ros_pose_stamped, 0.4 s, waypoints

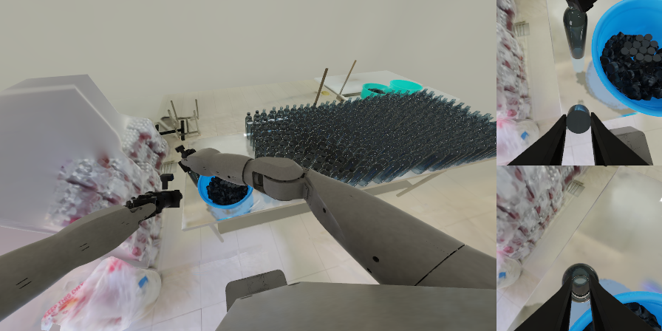R 751 289 223, 53 34 -78, 55 -84 0, 20. L 528 314 266, 58 -9 -81, -17 -99 -1, 27. Base. Head -11 51. Camera 168 46 853, 62 -12 -77, -20 -98 -1
right_pose: {position: {x: 0.7509, y: 0.2890, z: 0.2226}, orientation: {x: -0.904, y: -0.271, z: -0.318, w: 0.093}}
right_gripper: {position: 0.0199}
left_pose: {position: {x: 0.5278, y: 0.3143, z: 0.2658}, orientation: {x: 0.947, y: -0.081, z: 0.309, w: 0.023}}
left_gripper: {position: 0.0267}
base: {forward: 0.0000, left: 0.0000, turn_left: 0.000}
head: {pan: -0.197, tilt: 0.882}

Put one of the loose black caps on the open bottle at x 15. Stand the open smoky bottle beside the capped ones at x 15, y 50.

right_pose: {position: {x: 0.7395, y: 0.2911, z: 0.2096}, orientation: {x: -0.907, y: -0.278, z: -0.301, w: 0.098}}
right_gripper: {position: 0.0451}
left_pose: {position: {x: 0.5279, y: 0.3141, z: 0.2657}, orientation: {x: 0.948, y: -0.081, z: 0.308, w: 0.022}}
left_gripper: {position: 0.0145}
